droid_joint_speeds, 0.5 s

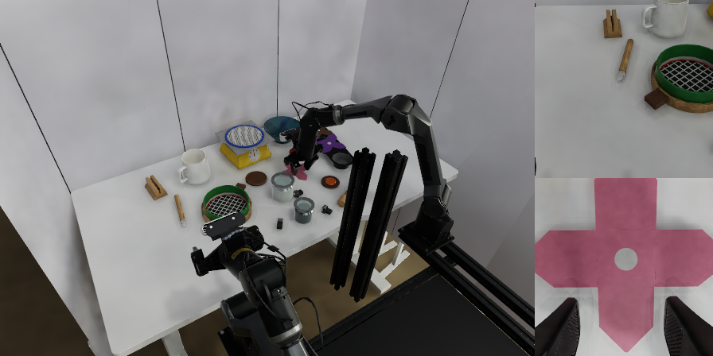R joints 28 117 -86 -7 54 33, 390 -120 28, 17 0 -99, 0 -100 0, 46. L joints -2 0 -30 2 62 -2, 110 308 205, 87 -2 -48, -2 -100 0, 100. Camera -393 497 848, 64 -40 -66, -53 -85 0

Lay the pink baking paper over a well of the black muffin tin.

[0.00, 0.02, 0.07, -0.01, -0.08, 0.01, 0.54, 0.00, 0.00, 0.00, 0.00, 0.00, 0.00, 0.00]
